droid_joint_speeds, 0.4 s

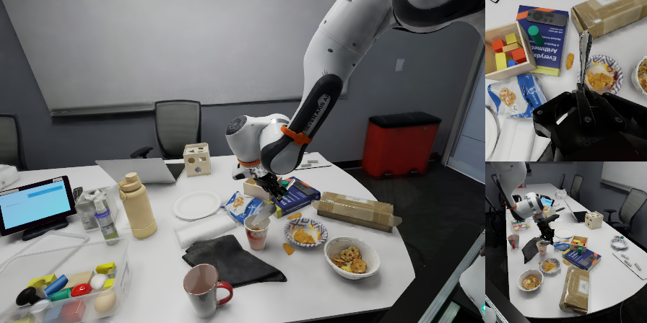R joints 13 31 8 -115 -41 130 -41, 547 120 154, 4 -46 -89, -100 -5 -2, 7. Camera 18 590 630, 77 -48 -42, -56 -83 -7

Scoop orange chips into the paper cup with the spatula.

[0.16, 0.06, -0.03, 0.11, -0.11, -0.26, 0.13, 1.00]
